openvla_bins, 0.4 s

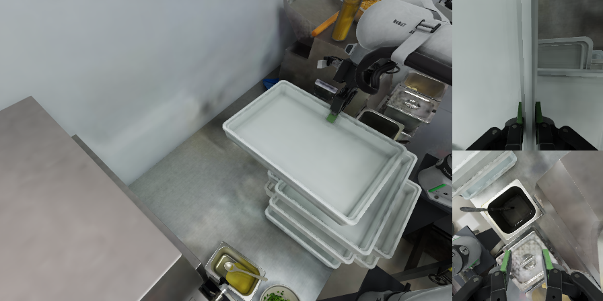R 698 -325 817, -25 61 75, -23 -79 56, 45. L 333 -105 742, -24 74 62, 67 -34 66, 17. Camera 910, 0 -58 -82

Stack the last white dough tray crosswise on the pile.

128 128 128 128 128 128 128 202 147 144 128 124 122 1
